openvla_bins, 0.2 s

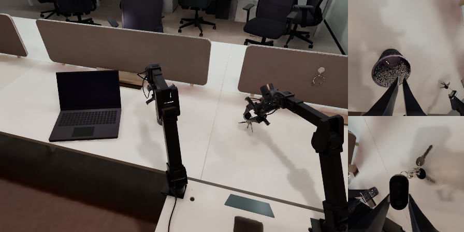R 377 3 1219, -40 34 85, 61 79 -3, 35. L -48 -67 1263, 26 57 78, 83 -54 12, 9. Camera 939, 0 -73 -68

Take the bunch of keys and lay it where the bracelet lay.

122 121 130 132 115 145 0 148 123 124 127 141 119 35
